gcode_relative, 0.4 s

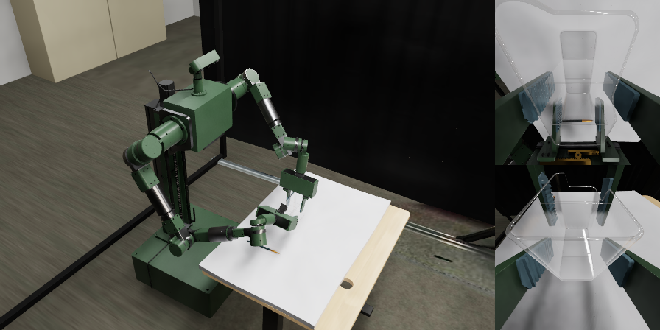R 559 -61 66, 5 86 -51, 100 -6 0, 61. L 562 -8 80, -1 -16 -99, 100 -5 -1, 62. Base. Head 0 50. Camera 1129 -1348 1280, -42 71 -56, 86 51 0

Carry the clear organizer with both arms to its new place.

T1 G91 G1 X-1.5 Y-2.5 Z-4.6 A-0.1 B0.0 C0.2 S47.5
T2 G91 G1 X-1.6 Y-2.4 Z-4.5 A0.0 B0.0 C0.0 S48.0
